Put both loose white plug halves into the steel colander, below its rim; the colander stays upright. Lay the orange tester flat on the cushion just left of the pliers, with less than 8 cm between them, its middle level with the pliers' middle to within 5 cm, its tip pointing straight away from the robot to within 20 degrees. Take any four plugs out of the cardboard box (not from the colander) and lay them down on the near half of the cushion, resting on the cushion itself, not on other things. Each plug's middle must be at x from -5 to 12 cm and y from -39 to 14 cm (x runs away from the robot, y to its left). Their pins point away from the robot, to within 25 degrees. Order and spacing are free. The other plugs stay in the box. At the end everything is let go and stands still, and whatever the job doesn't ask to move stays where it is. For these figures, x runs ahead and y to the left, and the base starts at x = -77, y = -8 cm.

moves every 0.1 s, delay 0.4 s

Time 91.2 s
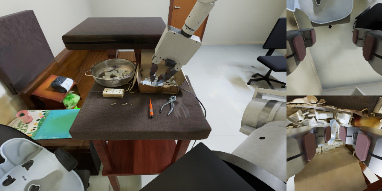C540 R518603407467591525406466500026e612480326 L345625267504600496599495488102e338584229 E465540

hold
hold
R500500500500500500506
hold
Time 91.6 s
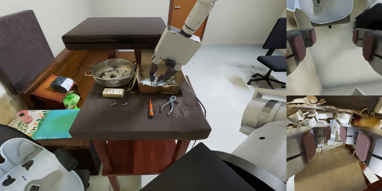C540 R518603407467591525406466500030e612480326 L345625267504600496599495488102e338584229 E465540

hold
hold
R500500500500500500506
hold
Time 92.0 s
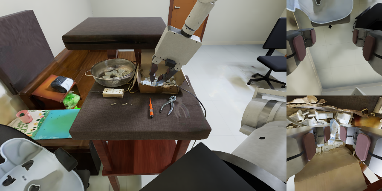C540 R518603407467591525406466500029e612480326 L345625267504600496599495488102e338584229 E465540

hold
hold
R500499500500500500505
R500499500500500500506
